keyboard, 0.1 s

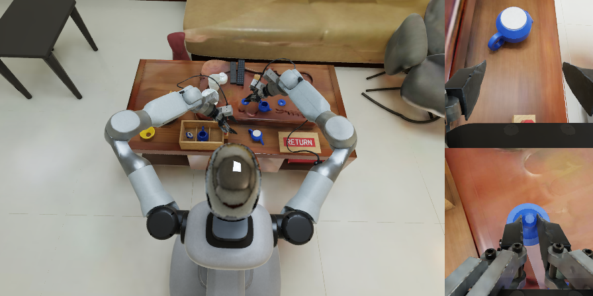R 131 1042 841, -58 77 26, 41 0 91, 13. L 77 1065 680, 70 70 -8, -3 -8 -100, 73. Camera 1176, 1 88 47, 100 -1 0

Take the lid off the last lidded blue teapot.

R> a7 f2 s1 x7
